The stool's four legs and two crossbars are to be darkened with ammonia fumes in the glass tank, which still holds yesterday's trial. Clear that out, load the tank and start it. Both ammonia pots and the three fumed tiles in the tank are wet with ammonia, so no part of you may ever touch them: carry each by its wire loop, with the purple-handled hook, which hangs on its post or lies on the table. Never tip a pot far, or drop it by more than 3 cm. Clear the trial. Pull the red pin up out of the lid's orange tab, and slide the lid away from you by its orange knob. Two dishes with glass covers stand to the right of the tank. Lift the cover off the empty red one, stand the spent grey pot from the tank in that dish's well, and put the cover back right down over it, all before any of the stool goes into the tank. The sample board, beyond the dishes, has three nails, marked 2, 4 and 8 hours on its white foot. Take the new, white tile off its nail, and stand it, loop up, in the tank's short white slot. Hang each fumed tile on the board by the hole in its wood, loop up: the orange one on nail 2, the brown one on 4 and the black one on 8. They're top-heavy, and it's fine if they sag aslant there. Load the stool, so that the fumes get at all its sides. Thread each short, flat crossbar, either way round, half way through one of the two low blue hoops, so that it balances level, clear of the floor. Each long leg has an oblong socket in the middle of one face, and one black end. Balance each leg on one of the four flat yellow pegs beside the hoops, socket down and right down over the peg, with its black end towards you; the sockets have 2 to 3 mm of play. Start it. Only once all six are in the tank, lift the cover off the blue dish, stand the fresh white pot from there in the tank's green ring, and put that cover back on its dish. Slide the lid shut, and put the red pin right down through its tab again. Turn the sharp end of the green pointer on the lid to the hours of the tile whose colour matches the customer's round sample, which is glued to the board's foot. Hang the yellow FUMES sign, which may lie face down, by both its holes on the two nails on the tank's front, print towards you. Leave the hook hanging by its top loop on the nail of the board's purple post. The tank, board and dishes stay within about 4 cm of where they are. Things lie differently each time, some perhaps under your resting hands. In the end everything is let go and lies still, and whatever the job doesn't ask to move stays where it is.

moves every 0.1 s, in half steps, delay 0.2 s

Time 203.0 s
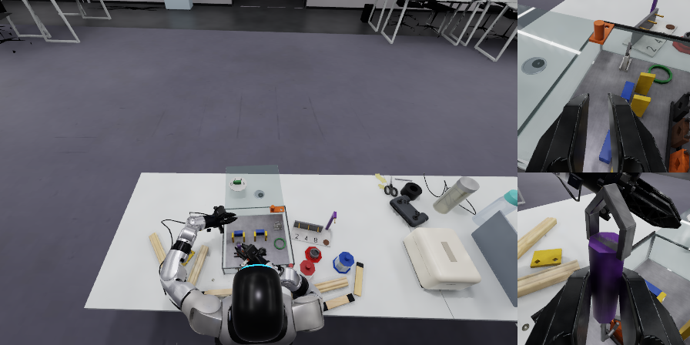C549 R485720340427521565566500575016e554731299 L483723373583538540544500410013e436702309

R494510500
R494512500
R494512500e513496498
R494506500e512494502
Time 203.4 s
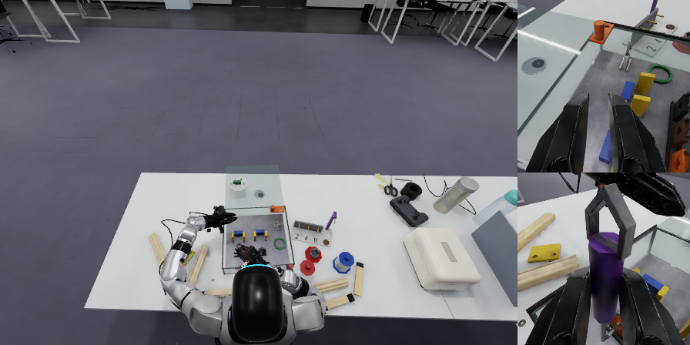C549 R485723340427521565566500575016e556731297 L483723373583538540544500410013e436702309

R493500499
R493494499
R494494500
R494494500
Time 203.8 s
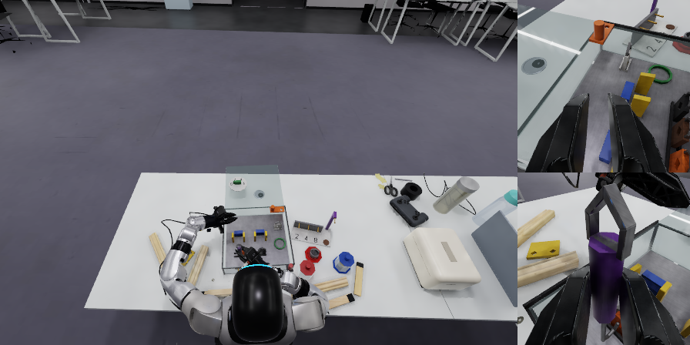C549 R485726340427521565566500575016e558731297 L483723373583538540544500410013e436702309

R494494500
R497496500
R497496500
hold
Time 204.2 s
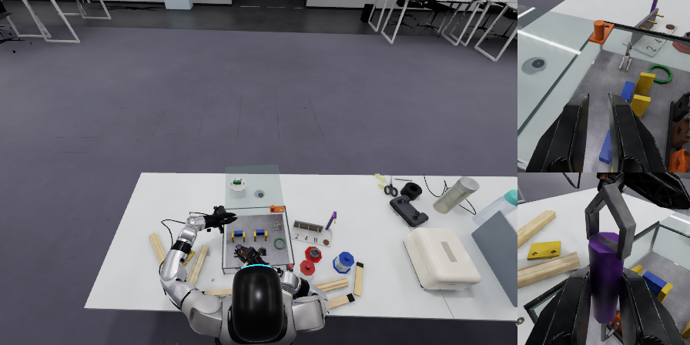C549 R485725340426521565566500575016e557731297 L483723373583538540544500410013e436702309

hold
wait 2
R500500503499498502490
R500498506
R501496508
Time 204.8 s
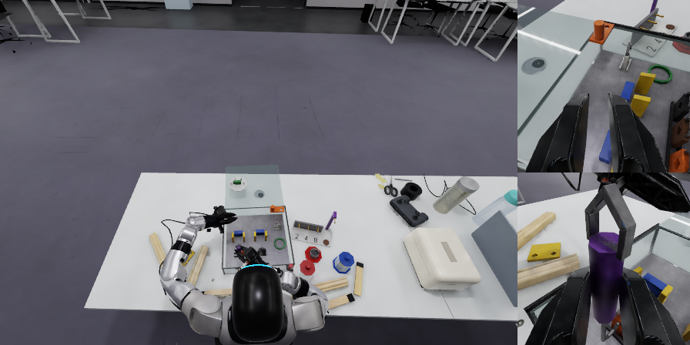C549 R485725340426520565566500575016e557731297 L483723373583538540544500410013e436702309

R501496508
R501498511
R500500516
R500502518
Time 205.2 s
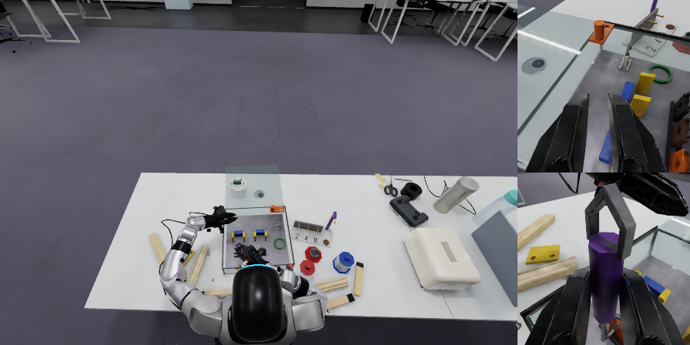C549 R485724342426519565566500575016e557730298 L483723373583538540544500410013e436702309

R500502518
R499500517
R500498518
R500496513
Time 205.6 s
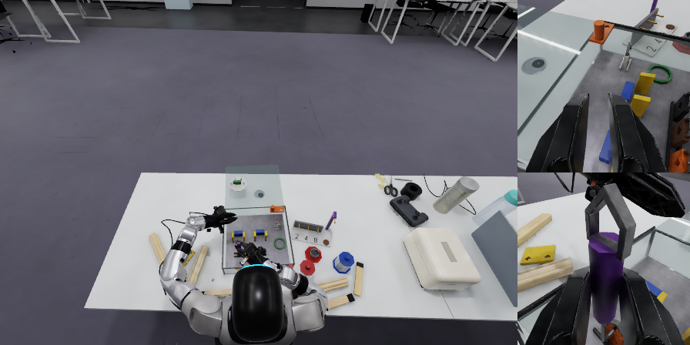C549 R485725344426520564566500575016e557730299 L483723373583538540544500410013e436702309

R502494507
R502484501
R500476500
R501462498
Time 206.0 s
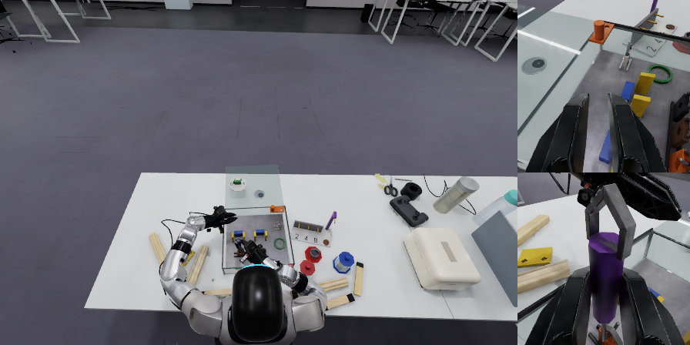C549 R484724346426520564566500575016e556729301 L483723373583538540544500410013e436702309

R501454498e490482533
R501466498e495486525
R501488498
hold
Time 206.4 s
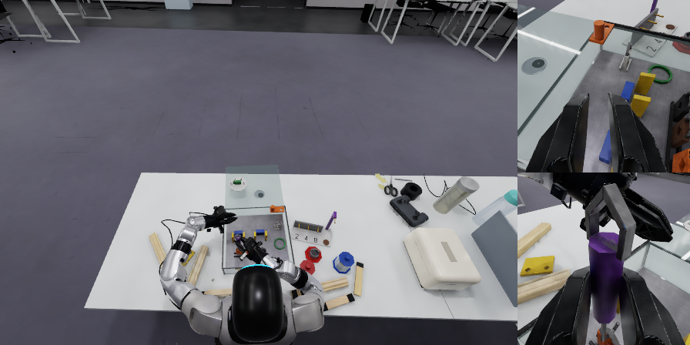C549 R484717346426519564566500576016e555728304 L483723373583538540544500410013e436702309

hold
hold
hold
hold
hold
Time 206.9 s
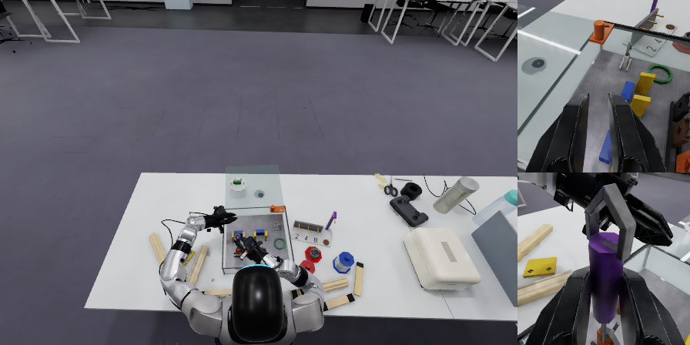C549 R484716346426519564565500576016e554727306 L483723373583538540544500410013e436702309

R500480500
R498460499
R503436508
R513430519498504499490
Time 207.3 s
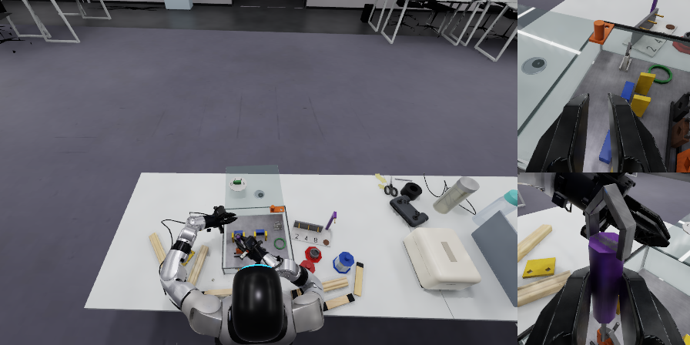C549 R484714346426519565566500575016e554726307 L483723373583538540544500410013e436702309

R533430541498508499490
R545434555496508499490
R553446564497508500490
R552454560496506502490
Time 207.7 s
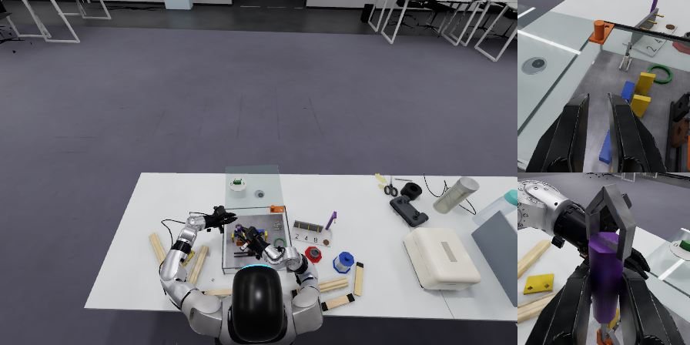C549 R487701351427518566567499574016e551719316 L483723373583538540544500410013e436702309

R547464553496506502490
R548464554499506502490
R551466554
R554468557502508501490
